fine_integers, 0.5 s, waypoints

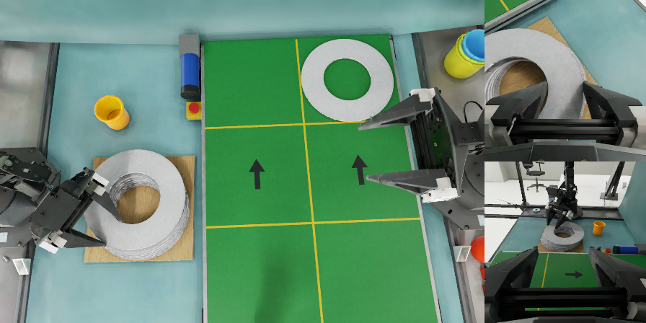R -7 -183 273, -3 99 -12, 100 3 2, 67. L -75 256 59, -41 -58 -71, -82 57 1, 48. Camera -160 -4 769, 28 0 -96, -4 -100 -1
-736,-18310,27291,-12682,-13257,-11408,6660,-7528,25578,5860,11214,-21272,4556,4784

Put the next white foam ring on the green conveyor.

-739,-18308,27305,-12676,-13242,-11407,6660,-6955,16811,6770,12038,-20866,5165,3748
